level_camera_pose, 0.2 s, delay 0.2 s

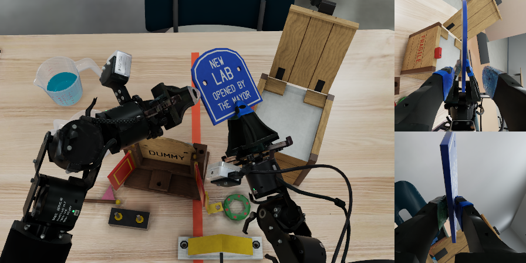R 66 613 336, -36 -38 85, 54 -83 -14, 5. L -10 562 322, 73 37 57, 54 -83 -14, 31. Camera 865, 0 90 43, 100 0 0
R517653334464462585554417486005 L497640330573537557554417486031

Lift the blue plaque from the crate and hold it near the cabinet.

R517654334463462585554417486000 L498642331573537557553417486032
